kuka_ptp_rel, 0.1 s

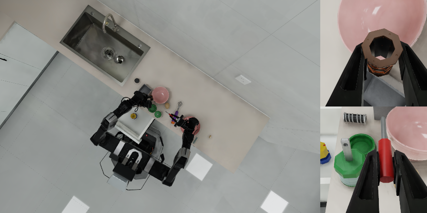R joints 12 136 -110 19 67 -43, 472 -100 188, 12 96 -26, 99 -13 0, 11. L joints -22 134 -123 33 -17 56, 514 103 170, 53 -51 -67, -85 -28 -45, 25. Camera 422 -28 1478, 5 3 -100, 49 -87 0

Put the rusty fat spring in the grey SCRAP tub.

R: GRIP(0.0)
L: PTP_REL {A1 1.70, A2 0.59, A3 2.26, A4 -2.34, A5 1.15, A6 4.62}
L: GRIP(0.0)
